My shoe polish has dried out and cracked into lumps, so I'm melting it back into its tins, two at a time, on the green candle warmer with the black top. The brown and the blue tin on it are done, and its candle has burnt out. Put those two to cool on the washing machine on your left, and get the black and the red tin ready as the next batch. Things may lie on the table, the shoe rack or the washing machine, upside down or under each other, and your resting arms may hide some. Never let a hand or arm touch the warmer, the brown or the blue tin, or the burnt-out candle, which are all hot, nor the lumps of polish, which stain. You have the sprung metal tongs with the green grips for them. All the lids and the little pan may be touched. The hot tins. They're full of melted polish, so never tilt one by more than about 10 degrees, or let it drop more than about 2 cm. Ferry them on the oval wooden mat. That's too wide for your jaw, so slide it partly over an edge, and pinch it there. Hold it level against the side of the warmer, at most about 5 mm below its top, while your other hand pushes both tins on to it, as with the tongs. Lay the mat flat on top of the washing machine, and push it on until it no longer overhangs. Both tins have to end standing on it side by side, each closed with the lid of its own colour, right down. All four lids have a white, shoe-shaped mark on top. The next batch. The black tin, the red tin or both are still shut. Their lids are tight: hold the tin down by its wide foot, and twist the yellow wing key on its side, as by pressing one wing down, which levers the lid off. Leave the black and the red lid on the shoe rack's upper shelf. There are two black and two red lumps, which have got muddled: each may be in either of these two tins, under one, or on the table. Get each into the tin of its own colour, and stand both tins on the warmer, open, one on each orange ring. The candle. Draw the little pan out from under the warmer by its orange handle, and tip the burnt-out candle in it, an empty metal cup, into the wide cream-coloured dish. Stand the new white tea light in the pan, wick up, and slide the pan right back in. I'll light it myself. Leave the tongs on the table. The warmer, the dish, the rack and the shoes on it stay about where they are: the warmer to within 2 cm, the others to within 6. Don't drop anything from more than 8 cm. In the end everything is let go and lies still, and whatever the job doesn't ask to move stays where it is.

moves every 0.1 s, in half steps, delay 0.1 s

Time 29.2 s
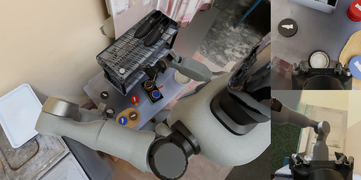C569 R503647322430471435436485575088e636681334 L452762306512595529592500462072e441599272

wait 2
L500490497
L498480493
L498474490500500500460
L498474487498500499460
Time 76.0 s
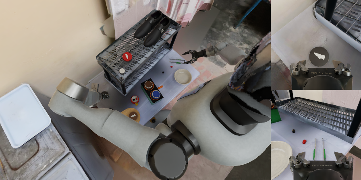C569 R603755426419559504505500600086e663659350 L437757339501594534600500497079e448600288

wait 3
L500506503
L500512506
L500512506
L499510504
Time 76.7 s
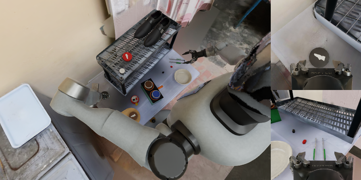C569 R603755426419559504505500600086e663659350 L438759340501594534600500496079e448602288

L499510504
L502510504
L502508504
L500508503
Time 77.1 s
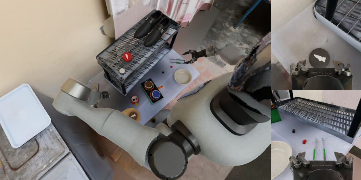C569 R603755426419559504505500600086e663659350 L437761341501594534600500496079e449603289

L500508503e510506516
L500508503e511506518
L499508502
L497508497
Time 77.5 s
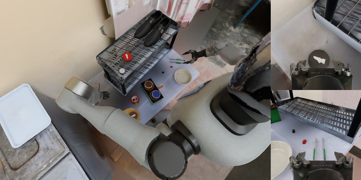C569 R603755426419559504505500600086e663659350 L438763342501594534600500497079e450605291

L498508499
L500508500
L500508503
L502508504
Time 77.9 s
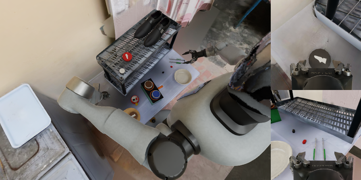C569 R603755426419559504505500600086e663659350 L437764342501594534600500497079e451606292

L500506503
L500504500500500500478e506502511
L500500500500500500478e506500511
L500500497500502500484
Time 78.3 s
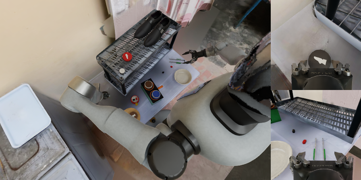C569 R603755426419559504505500600086e663659350 L438765343501594535600500496067e451607293

L500500497500500500491
L500500497500500500491
L500500497498500499491
hold
